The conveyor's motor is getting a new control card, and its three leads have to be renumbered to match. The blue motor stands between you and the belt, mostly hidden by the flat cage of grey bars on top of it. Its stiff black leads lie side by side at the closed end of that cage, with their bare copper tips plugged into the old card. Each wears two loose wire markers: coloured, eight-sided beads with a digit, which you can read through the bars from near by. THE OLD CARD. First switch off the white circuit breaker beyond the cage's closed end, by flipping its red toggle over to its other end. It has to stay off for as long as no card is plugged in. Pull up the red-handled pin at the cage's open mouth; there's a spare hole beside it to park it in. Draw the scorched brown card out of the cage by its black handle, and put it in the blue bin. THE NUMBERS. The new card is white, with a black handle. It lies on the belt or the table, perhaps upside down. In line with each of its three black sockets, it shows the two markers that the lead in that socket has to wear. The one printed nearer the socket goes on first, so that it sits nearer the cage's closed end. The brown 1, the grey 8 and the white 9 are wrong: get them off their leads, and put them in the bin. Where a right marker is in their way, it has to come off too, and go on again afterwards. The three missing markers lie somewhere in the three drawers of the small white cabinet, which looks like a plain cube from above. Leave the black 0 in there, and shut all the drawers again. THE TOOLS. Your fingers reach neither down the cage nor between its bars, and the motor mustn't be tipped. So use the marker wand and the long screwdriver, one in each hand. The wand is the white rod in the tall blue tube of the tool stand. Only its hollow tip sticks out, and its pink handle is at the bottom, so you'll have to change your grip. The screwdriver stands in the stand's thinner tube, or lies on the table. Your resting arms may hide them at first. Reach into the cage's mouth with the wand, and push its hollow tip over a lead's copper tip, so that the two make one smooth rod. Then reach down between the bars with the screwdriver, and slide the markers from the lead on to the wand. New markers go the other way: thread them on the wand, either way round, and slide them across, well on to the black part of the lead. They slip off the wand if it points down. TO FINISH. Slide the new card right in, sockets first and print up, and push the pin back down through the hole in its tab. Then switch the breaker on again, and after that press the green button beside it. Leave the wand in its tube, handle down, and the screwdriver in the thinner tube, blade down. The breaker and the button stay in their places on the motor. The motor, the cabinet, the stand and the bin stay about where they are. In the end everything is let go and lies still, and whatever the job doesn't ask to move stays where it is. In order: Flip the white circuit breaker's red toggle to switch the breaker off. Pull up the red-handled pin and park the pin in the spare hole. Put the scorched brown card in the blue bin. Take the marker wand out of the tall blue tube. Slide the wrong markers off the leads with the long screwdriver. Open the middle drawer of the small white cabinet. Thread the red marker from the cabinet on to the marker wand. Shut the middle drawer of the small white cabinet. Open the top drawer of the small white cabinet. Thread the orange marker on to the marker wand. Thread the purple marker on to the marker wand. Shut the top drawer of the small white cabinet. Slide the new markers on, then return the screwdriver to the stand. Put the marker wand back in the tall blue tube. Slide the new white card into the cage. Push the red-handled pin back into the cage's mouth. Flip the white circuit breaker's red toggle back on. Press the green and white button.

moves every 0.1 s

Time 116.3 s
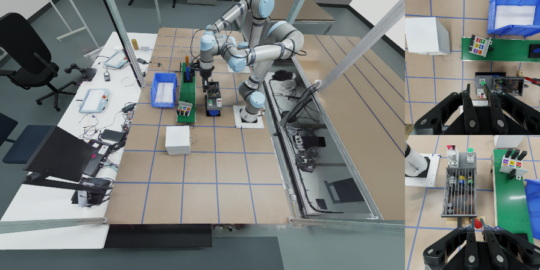C561 R518712519501594466400500496017 L510674439501600500496500600038

R490498500
R490498500
R491498500
R491498500
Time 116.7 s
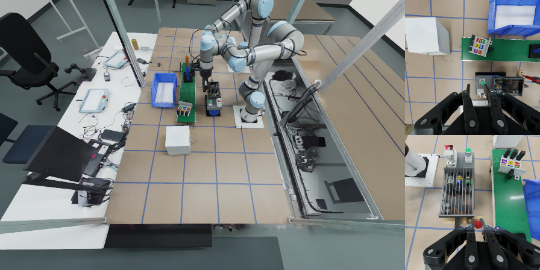C561 R516712519501594466400500496017 L510674439501600500496500600038

R491498500
R493498500
R493498500
R494498500
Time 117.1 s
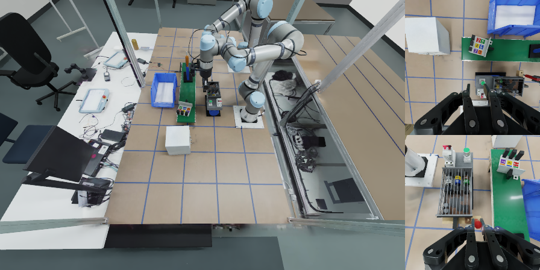C561 R515712519501594466400500496017 L510674439501600500496500600038

R494498500
R494498500
R494498500
R494498500
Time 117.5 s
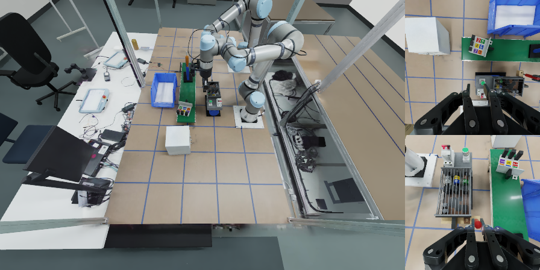C561 R514712519501594466400500496017 L510674439501600500496500600038

R495498500
R496499500
R497500500
R497501500
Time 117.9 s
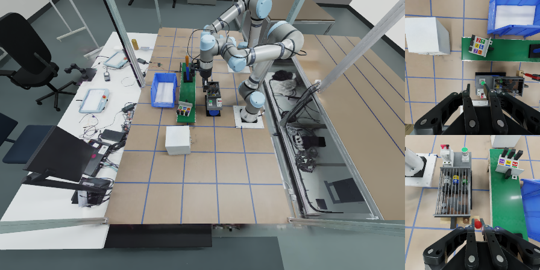C561 R513713519501594466400500496017 L510674439501600500496500600038

R497501500
R497502500
R497501500
R498501500
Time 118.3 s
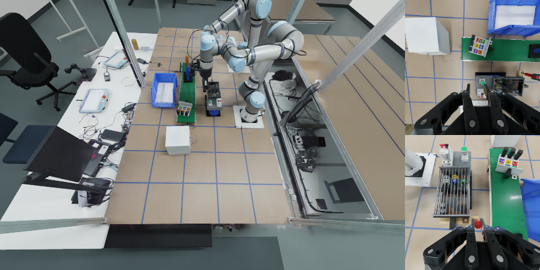C561 R512713519501594466400500496017 L510674439501600500496500600038

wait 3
R499500500
R499501500
R499502500
R500503500
R500503500
